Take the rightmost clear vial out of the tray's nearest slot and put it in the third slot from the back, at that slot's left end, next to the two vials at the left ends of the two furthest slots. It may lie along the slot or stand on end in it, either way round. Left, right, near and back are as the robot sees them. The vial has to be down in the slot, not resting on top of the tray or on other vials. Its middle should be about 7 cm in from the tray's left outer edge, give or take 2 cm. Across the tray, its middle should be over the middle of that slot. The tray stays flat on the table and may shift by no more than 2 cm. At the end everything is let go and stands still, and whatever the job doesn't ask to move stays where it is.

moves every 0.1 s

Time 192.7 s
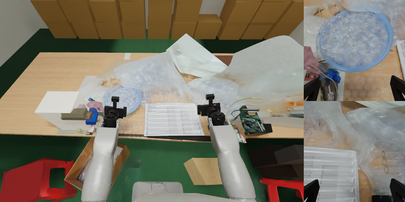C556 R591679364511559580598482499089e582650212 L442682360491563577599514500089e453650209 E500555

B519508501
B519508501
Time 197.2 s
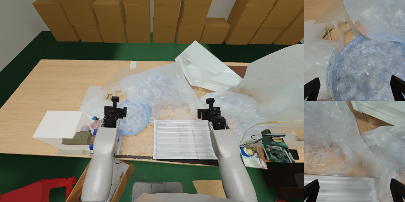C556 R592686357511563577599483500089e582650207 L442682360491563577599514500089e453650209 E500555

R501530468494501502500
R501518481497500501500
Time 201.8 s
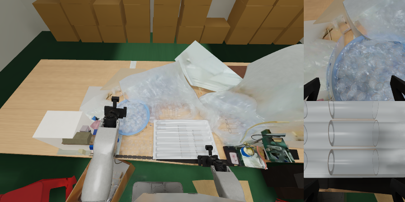C556 R597749293501591542600499499089e584644176 L442682360491563577599514500089e453650209 E500555

R498504506
R498505506
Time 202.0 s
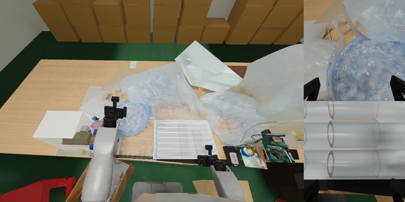C556 R597750293501591542600499499089e584645177 L442682360491563577599514500089e453650209 E500555

R498504506
R498503507
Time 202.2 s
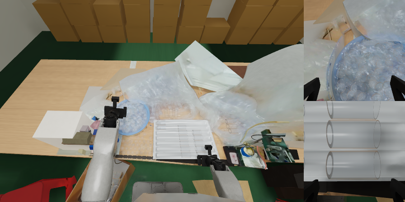C556 R597751294501591542600499499089e584645178 L442682360491563577599514500089e453650209 E500555

R498505507
R498505506
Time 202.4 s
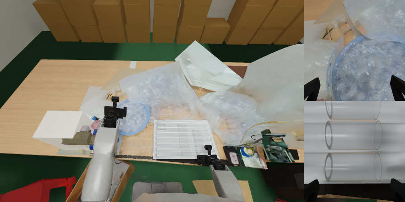C556 R597752294501591542600499499089e584645179 L442682360491563577599514500089e453650209 E500555

R498504507
R498504507
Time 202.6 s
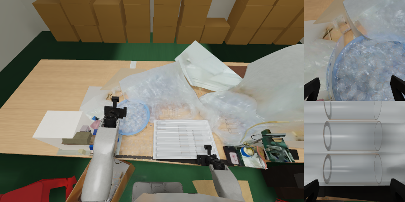C556 R597753295501591542600500499089e584646180 L442682360491563577599514500089e453650209 E500555

R498504507
R498504507
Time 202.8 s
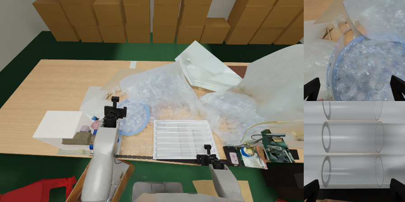C556 R597754295501591542600500499089e583646181 L442682360491563577599514500089e453650209 E500555

R499504507
R498503506
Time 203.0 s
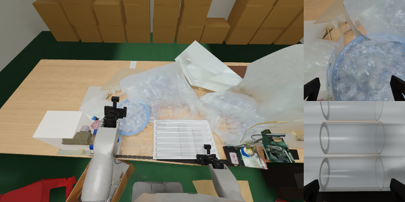C556 R597755296501591542600500499089e583646182 L442682360491563577599514500089e453650209 E500555

R498504507
R498505507
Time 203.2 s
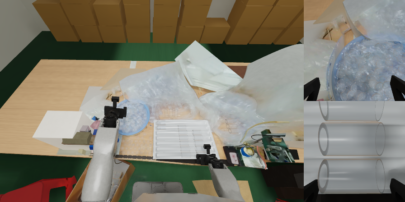C556 R597756296501591542600499499089e583647183 L442682360491563577599514500089e453650209 E500555

R499504507
R498503507
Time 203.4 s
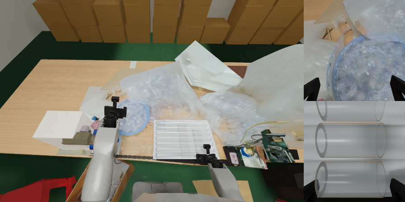C556 R597757297501591542600499499089e583647184 L442682360491563577599514500089e453650209 E500555

R498504507
R498504506
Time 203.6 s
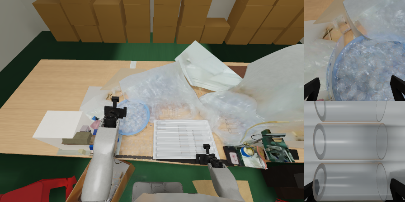C556 R597758297501591542600499499089e583647185 L442682360491563577599514500089e453650209 E500555

R498501506
R498499505
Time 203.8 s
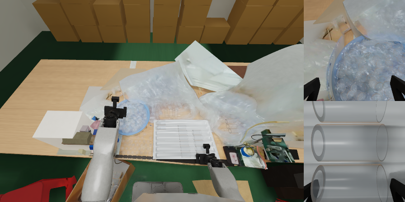C556 R597759297501591542600499499089e583647186 L442682360491563577599514500089e453650209 E500555

R498499504
R498499504
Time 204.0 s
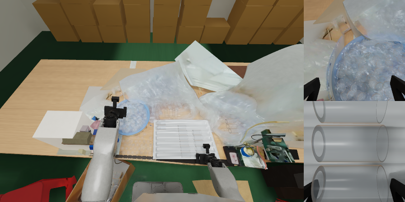C556 R597759298501591542600499499089e583647186 L442682360491563577599514500089e453650209 E500555

R498499503
R498499502
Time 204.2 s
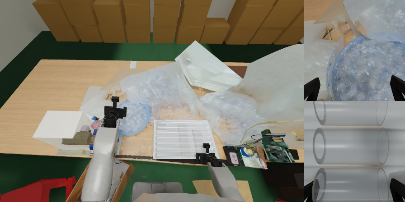C556 R597758298501590543600499499089e583647186 L442682360491563577599514500089e453650209 E500555

hold
hold
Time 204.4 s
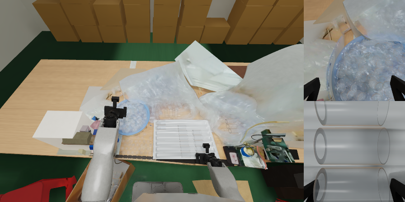C556 R597758298501590543600499499089e583647186 L442682360491563577599514500089e453650209 E500555

hold
hold
hold
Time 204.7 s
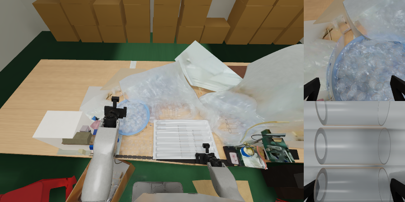C556 R597758298501590543600499499089e583647186 L442682360491563577599514500089e453650209 E500555

R501500500499500500471
R501500500499500500471
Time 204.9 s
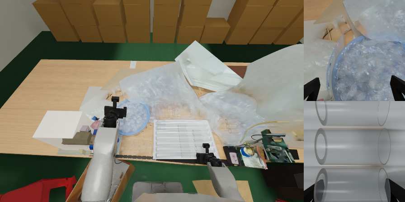C556 R597758298501590543600499499073e583647186 L442682360491563577599514500089e453650209 E500555

R500500500500500500484
R501500500500500500492
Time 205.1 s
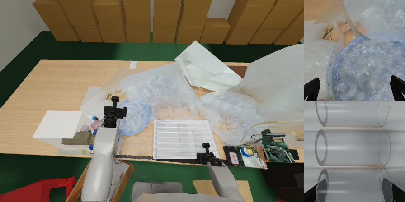C556 R597758299501591542600499499069e583647187 L442682360491563577599514500089e453650209 E500555

R500500498499500500492
R500500499499500500492
hold
